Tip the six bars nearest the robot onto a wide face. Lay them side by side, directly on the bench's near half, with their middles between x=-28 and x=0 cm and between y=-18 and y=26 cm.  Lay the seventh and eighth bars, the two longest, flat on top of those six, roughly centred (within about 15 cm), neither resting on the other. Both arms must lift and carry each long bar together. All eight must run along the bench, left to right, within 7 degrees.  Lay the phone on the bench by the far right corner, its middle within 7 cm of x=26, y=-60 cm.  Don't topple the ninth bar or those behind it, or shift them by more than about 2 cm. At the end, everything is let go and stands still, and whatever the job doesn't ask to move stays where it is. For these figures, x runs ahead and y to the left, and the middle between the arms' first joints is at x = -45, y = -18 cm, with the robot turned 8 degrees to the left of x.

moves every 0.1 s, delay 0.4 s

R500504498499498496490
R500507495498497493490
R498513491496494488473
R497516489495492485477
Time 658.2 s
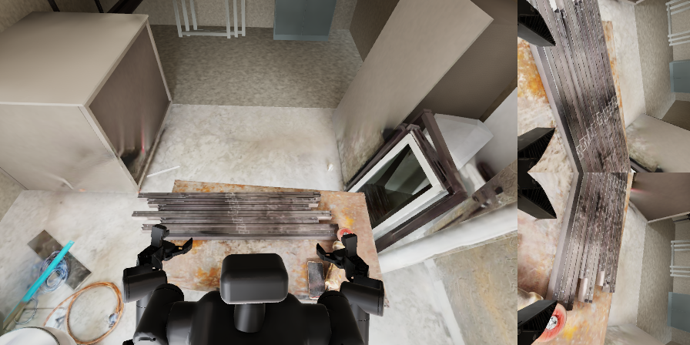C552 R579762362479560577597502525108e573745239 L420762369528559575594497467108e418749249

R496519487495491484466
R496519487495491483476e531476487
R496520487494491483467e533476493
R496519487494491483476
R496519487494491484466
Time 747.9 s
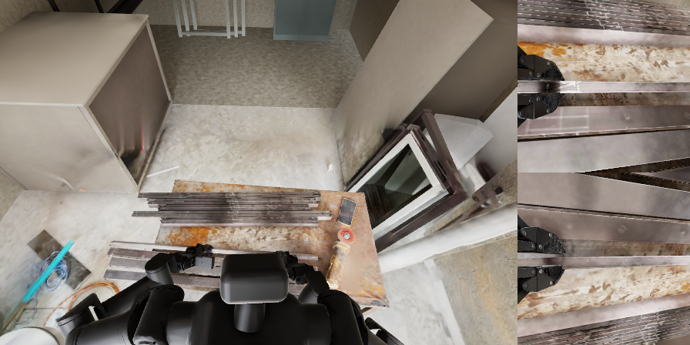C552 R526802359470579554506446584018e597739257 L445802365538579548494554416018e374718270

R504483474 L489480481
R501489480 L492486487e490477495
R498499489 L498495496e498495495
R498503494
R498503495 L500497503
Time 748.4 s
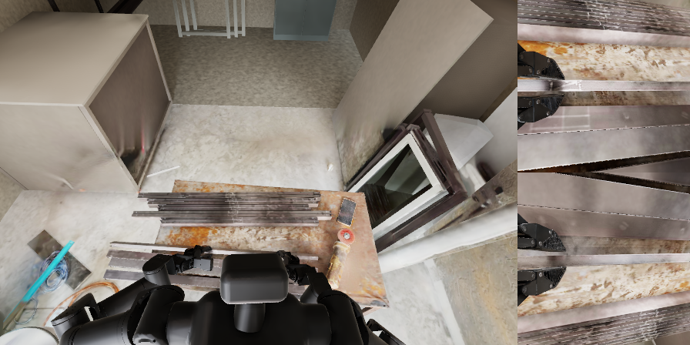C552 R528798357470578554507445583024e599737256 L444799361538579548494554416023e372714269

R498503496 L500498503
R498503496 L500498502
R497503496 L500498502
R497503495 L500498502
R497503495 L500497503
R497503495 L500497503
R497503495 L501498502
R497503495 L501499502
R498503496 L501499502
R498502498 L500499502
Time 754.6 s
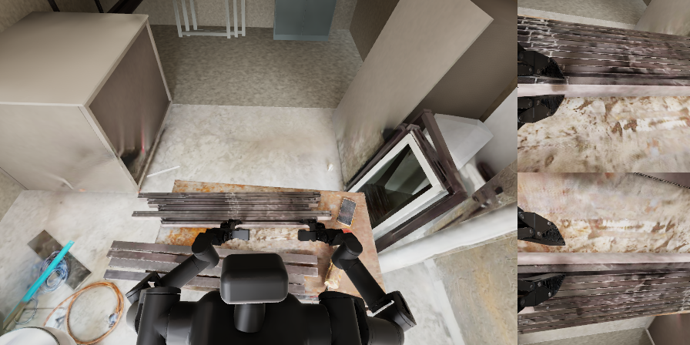C552 R558796395465577553500443582043e606731278 L479799397534575556501559420024e405744295

L499508486497500501500
L499508489497501501500
L499508491
L499508493
L500508493
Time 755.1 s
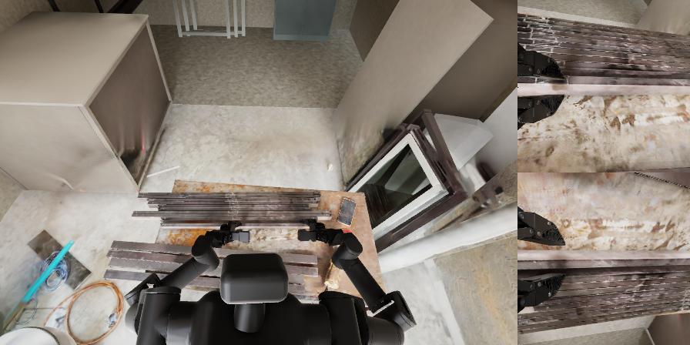C552 R558796395465577553500443582043e606731278 L479799394534576556501559419024e405744293

L500508493
L500509493
L499509493
L499508493
L500508493
L500508493
L500508493
L500508493
L500508493
R500508503499500500500 L500508492
R500517507497500500500 L500508491
R499515503492500500500 L499509491
R499508499489500500500 L499508491
R500501499487500500490 L499508491
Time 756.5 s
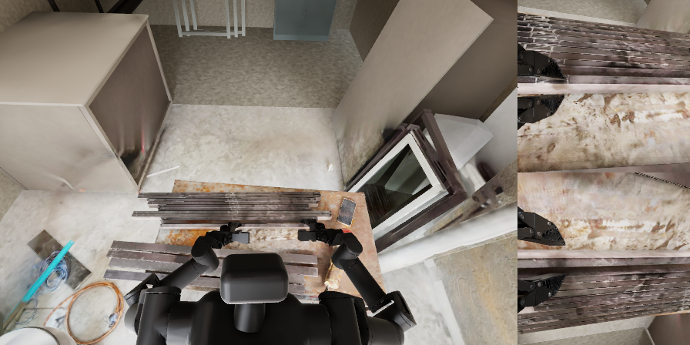C552 R558796395465577553500443582043e606731279 L479799393534576556500559419024e404744293

R501500499486500500490 L499508492
R500499503488500500484 L500501495498500500515
R500502503489501500489 L500493498498500500515
R499502503494501500474 L500497509497500500518
R499499503498500500479 L501502519497500500511
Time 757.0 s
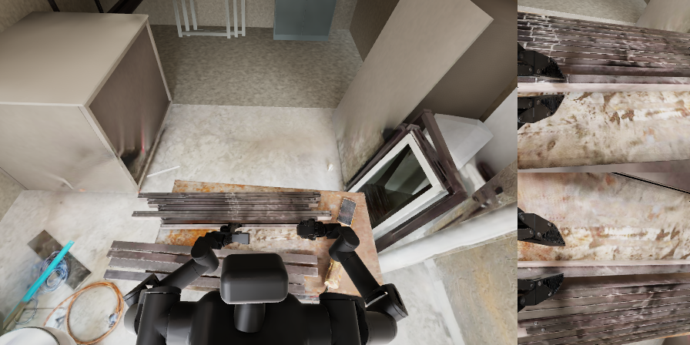C552 R558802394466585540499457590042e603732285 L479799392534576555500559419024e404744292

R500500500499500500486 L500504517497500500506
R500500499500500500491 L500503506494500500500
R500500499500500500491 L499504499490500500500
R500500499500500500491 L499502499487499500489
L499500500486499500489
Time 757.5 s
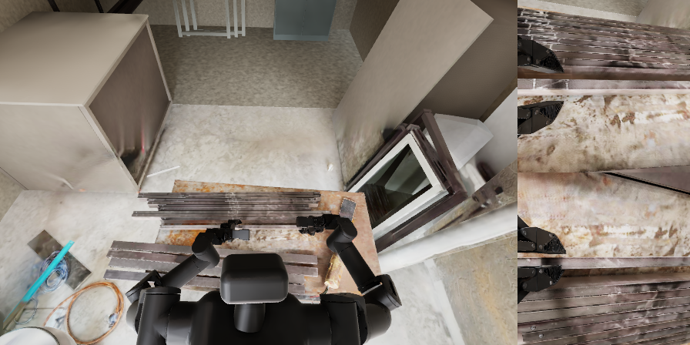C552 R558802396466590527499471596017e601732293 L479800395534579551500555416044e406744296

L500498503488500500483
L500500505489500500488
L500500504494500500474
L501499503499500500479
L501500499500500500486
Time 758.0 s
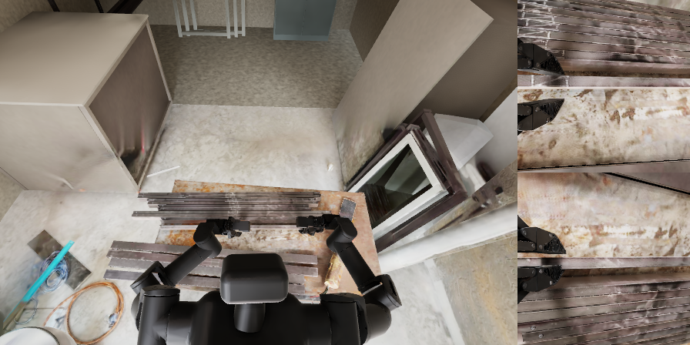C552 R558802396466590527499471596017e601732293 L479802394534588533500536407035e409742303

L501500499500500500491
L501501499500500500491
L501501499500500500491
L501500499
R500499500 L501499498
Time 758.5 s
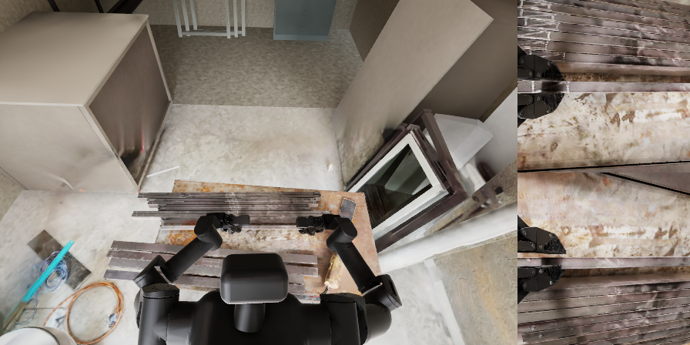C552 R558802395466590527499471596017e601732293 L479802395534590527500529404017e410741308

R500496499 L501496498
R500493499 L501493498
R500490498 L501490497
R499488497 L500488496
R499492498 L500492497
R500497500 L501497499
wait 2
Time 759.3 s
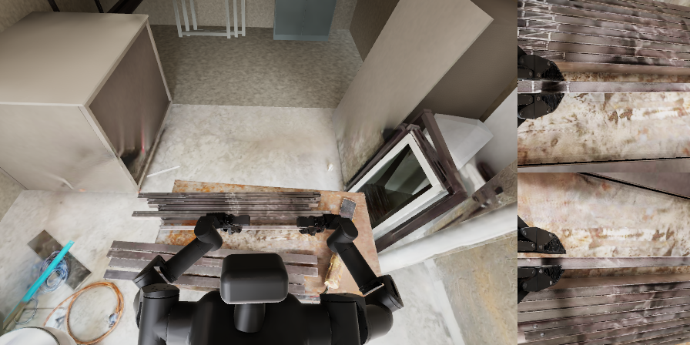C552 R559800394466590527499471596017e602732292 L479800394534590527501529404017e410741307

hold
R493497495503500501490 L494497494503500500490
R487496490506500501490 L488496489506500500490
R478498483507500500490 L479498484507501499490
R472498479507501500490 L473499482507502499490
R476499481505501500490 L477500484505502500490
R476501481505502500490 L477500486505502500490
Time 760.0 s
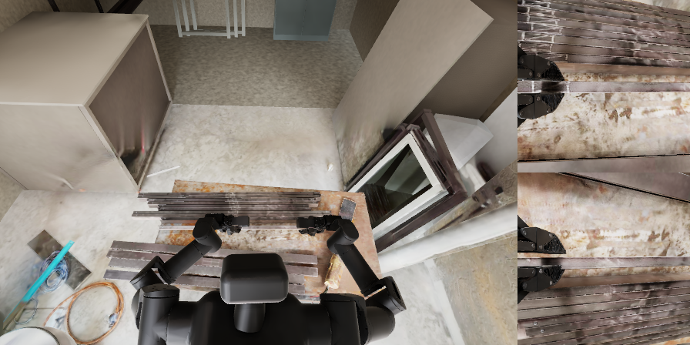C552 R558798393466589529499469595017e603731290 L478798393534590529501531405017e408741306

R472500481506502500490 L473500487506502500490
R472502480505502500490 L473502486505502500490
R472502480505502500490 L474502486505503500490
R470502479506502500490 L471502486505503500490
R472503480505502500490 L473502486504502500490
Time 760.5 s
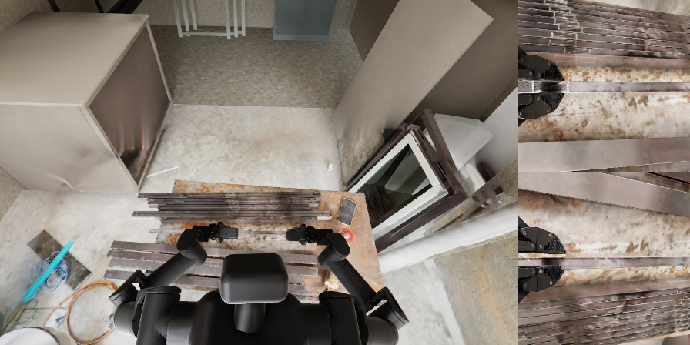C552 R545797384467585541501457590017e602735278 L466797385535585540498543410017e394738292

R475504482504502500490 L476503487504502500490
R475504483505502500490 L476504488505502500490
R483509489 L485509492
R493514494 L494513495
R498509500 L499509499
